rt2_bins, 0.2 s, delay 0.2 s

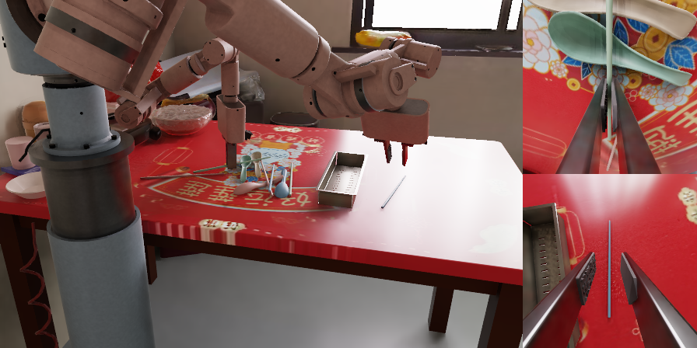R 704 -104 95, 46 26 -85, 52 -85 2, 30. L 411 234 20, 0 3 -100, -20 -98 -3, 4. Camera -105 -867 493, 45 81 -38, 87 -49 0

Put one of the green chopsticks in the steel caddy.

0 128 128 128 128 128 128 160 128 128 148 128 128 128 255
